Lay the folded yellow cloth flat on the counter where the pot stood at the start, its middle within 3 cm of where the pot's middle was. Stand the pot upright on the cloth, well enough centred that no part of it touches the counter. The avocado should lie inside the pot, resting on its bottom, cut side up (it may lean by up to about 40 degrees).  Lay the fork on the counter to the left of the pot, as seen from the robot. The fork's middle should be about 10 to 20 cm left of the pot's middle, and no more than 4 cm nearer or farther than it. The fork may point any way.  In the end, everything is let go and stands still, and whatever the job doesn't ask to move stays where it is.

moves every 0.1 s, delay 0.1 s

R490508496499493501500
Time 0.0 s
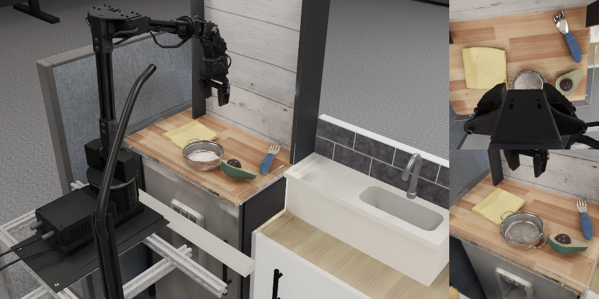C531 R493629519508600501436504577051

R479514495500484501500
R474519493500481501475
R474516495501481501475
R475516495501480501485
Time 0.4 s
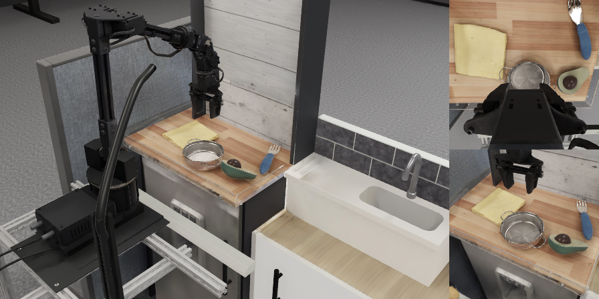C531 R487637514504600498425505566035

R477517494501480501500
R480518496501482501500
R484517498501485501500
R487514500501488501500
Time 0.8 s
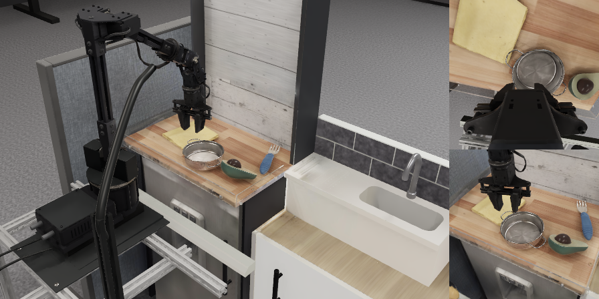C531 R479644510502600498411502546027

R491510501501492501500
R493509503501492500500
R495509504501492500500
R495508504501492500500
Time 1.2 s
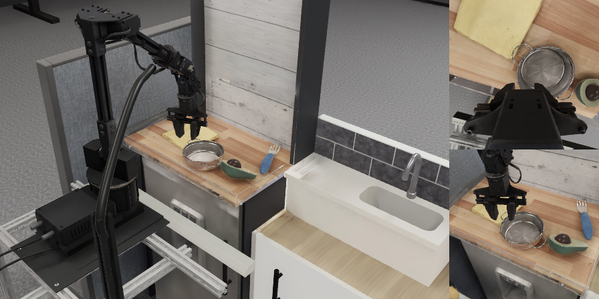C531 R477648509501600499407501538027

R495507504501493500500
R495507503501493500500
R496507504501493500500
R496508504500494501500
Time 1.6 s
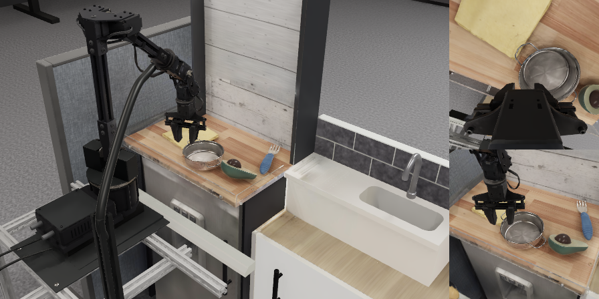C531 R476651509501600499405501530027

R496506504500495500500
R497503505501496500500
R498500505502497500500
R498500505502497499500
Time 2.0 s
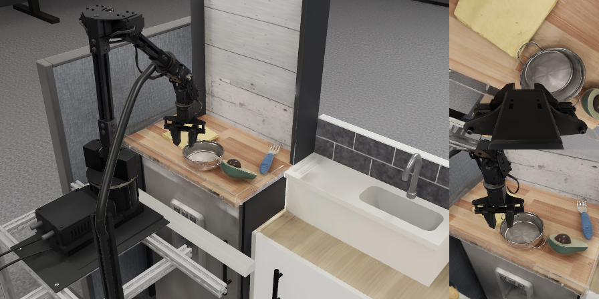C531 R475653509500600498404500528027

R499500505
R498500505
R499500504
R500499503
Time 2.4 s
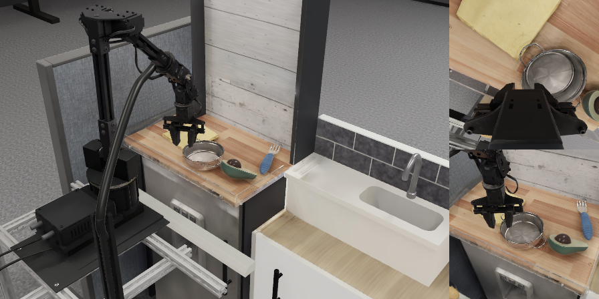C531 R475653509500600499404500527027

hold
hold
R500506501
R500512502
R500513501
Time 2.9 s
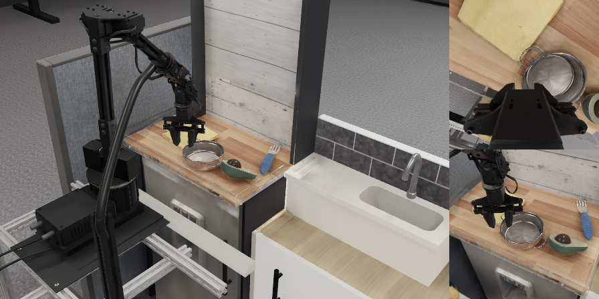C531 R475654510501600500403501526027

R499508500
R499506500
R499507500
R499509499
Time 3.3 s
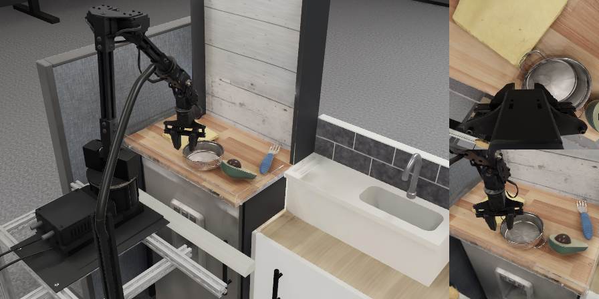C531 R475657511501600501403501526027

R499509499
R499509499
R499506499
R499503499499501501474
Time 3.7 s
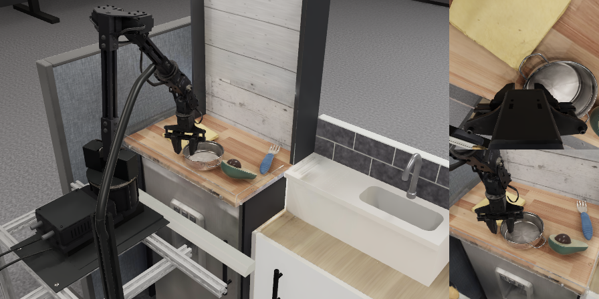C531 R475660511501600500403501525027

R499501499499501501474
R500501499499500501487
R500501499499500501495
R499501499499500501495
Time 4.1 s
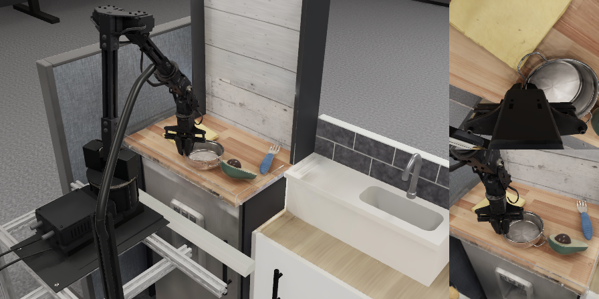C531 R475660511501600500403501526007

R499501499500500500495
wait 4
R501484502
R502468504
R515464510500508500495
R529467516502516499496
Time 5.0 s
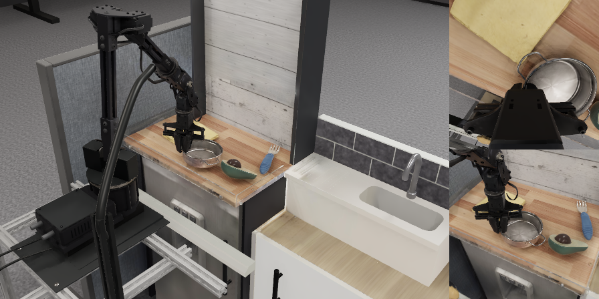C531 R474656511497600496404498526006

R538478523503518497496
R538490520501517498496
R534496517500514499496
R533500516499514499496
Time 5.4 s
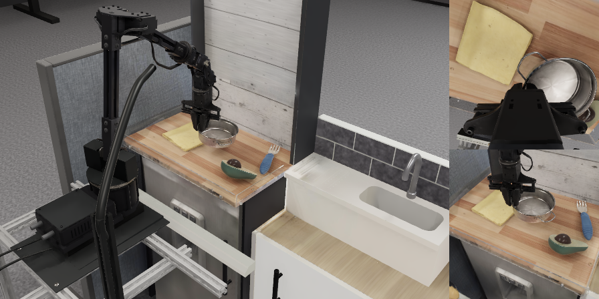C531 R486648520499600501410498544006

R535499517500515499496
R534499517500514499496
R530506514499514499496
R525512511499513499496
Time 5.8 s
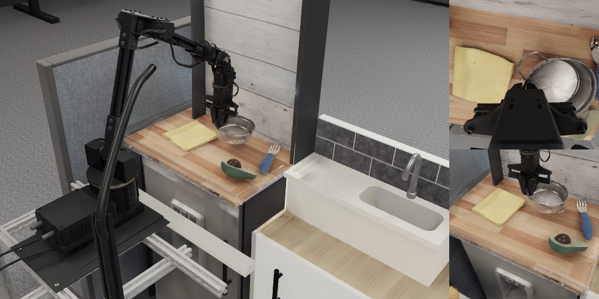C531 R498649528499600501421498562006

R521513508499510499496
R518510506499509499496
R514504505500506498496
R508504501500503498496
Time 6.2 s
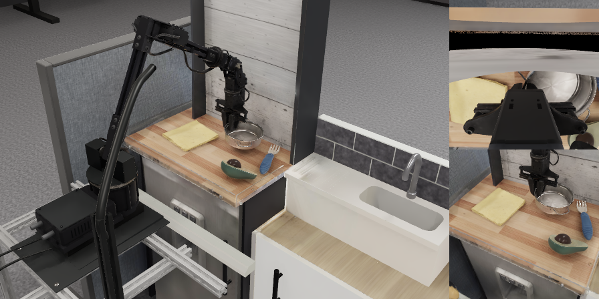C531 R503655531498600500428498569006

R505504498
R504504498
R504504498
R504504497
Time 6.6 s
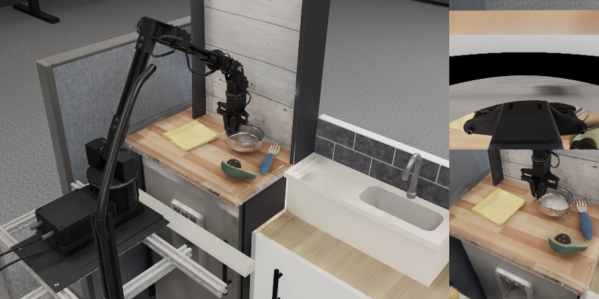C531 R504657532498600500428498569006

R504505497
R504505497
R504502497
R503501497500502499522
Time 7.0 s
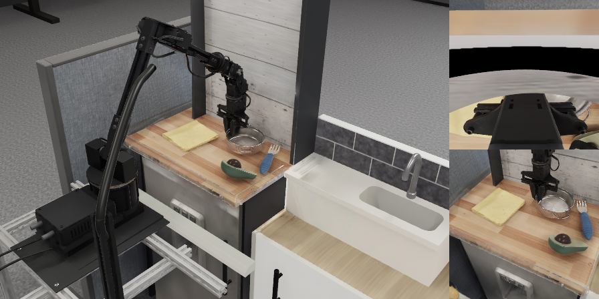C531 R504659532499600501428499570006

R503501497500502499522
R503500497500502499516
R504498498
R504498499
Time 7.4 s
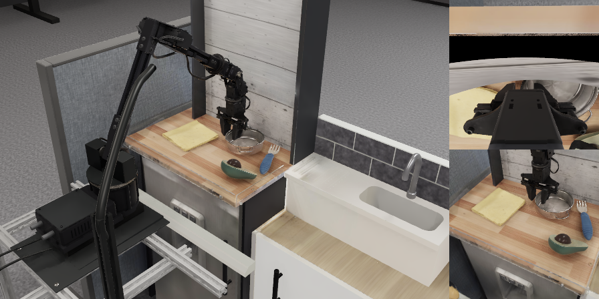C531 R504660531498600500428499570026

R504498499
R503498499
R502499500
R501499501
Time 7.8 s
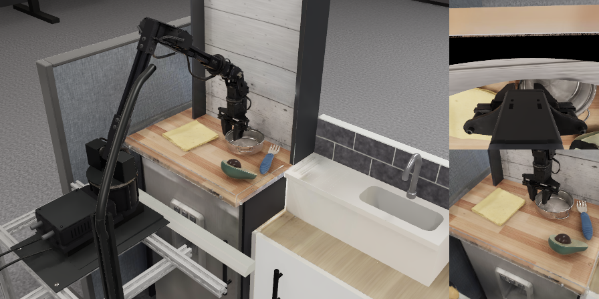C531 R504660531499600500429499571026

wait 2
R501488502
R502477503
R502472502
R501469503
R485477501500501500511
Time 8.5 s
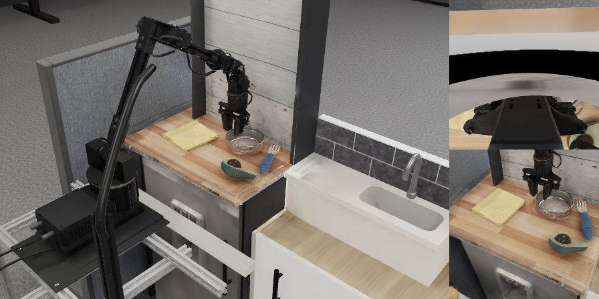C531 R505653531498600499430500571026

R471485499500502500511
R469490499500501500506
R466496499
R466500499500500500500
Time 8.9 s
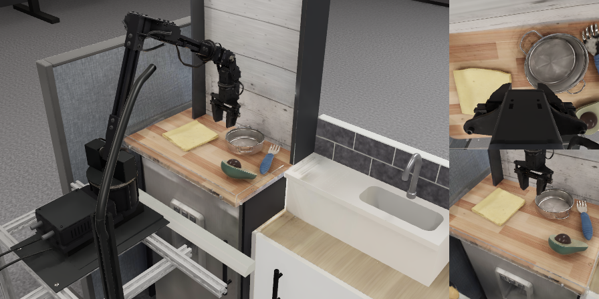C531 R496649529498600499434500575036

R470502497
R480507500501500499500
R487510500
R490512499
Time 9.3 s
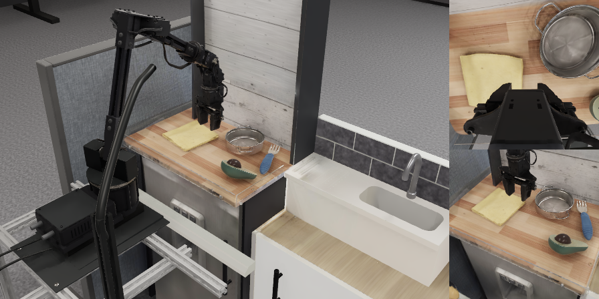C531 R489652528499600499436500577036

R492511499499500501500
R493509500
R493508500
R493508500
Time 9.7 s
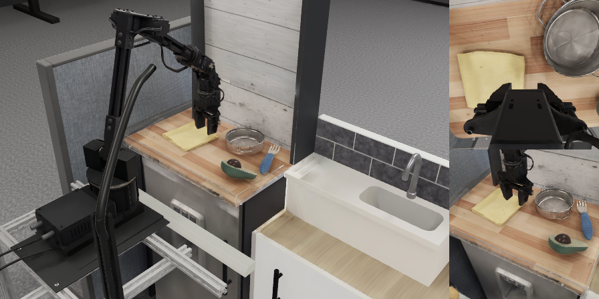C531 R487654528500600500437500577036

R493507500
R493508500500500500500
R494506500
R495505500
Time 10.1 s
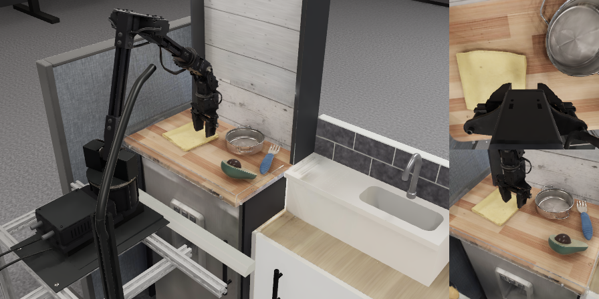C531 R486656528500600501437500578036

R497503501
R497502501
R497502501
R496502500
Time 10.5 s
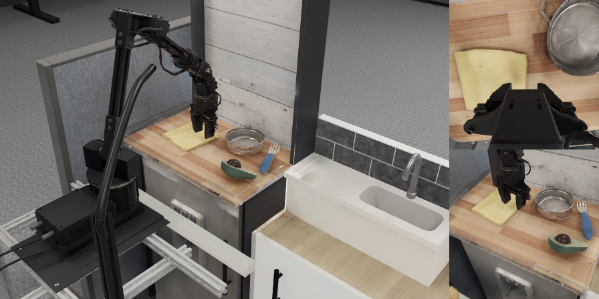C531 R486656528500600501437500578036

R497501501
hold
hold
hold
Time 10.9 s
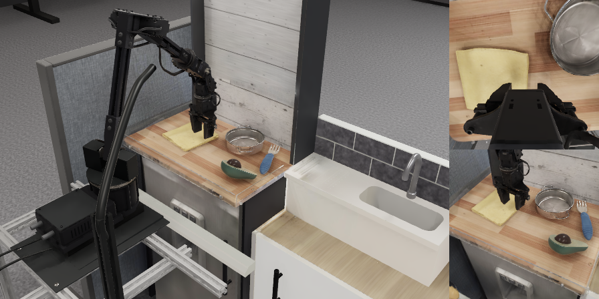C531 R485657528500600500437500577036

hold
R501505498
R503509497
R504510497
R503507498
R502506498
